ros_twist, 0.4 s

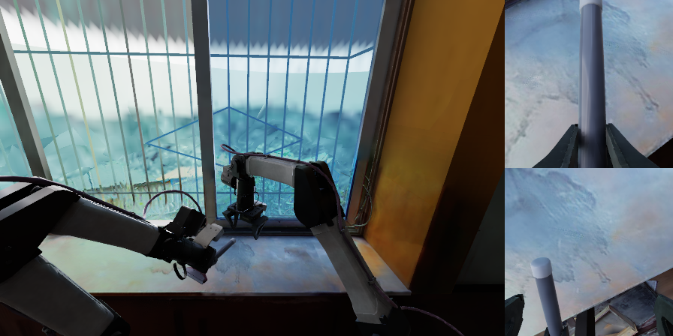R 337 11 135, 0 1 -100, -58 -81 0, 89. L 268 114 77, 57 -38 -73, -55 -84 1, 17. Camera -254 5 552, 95 -3 -31, -2 -100 2

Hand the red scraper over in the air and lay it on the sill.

right_twist: {linear: {x: -0.023, y: -0.106, z: 0.080}, angular: {x: 0.01, y: -0.01, z: 0.00}}
right_gripper: {position: 0.090}
left_twist: {linear: {x: 0.034, y: 0.134, z: -0.018}, angular: {x: 0.01, y: 0.01, z: 0.00}}
left_gripper: {position: 0.000}
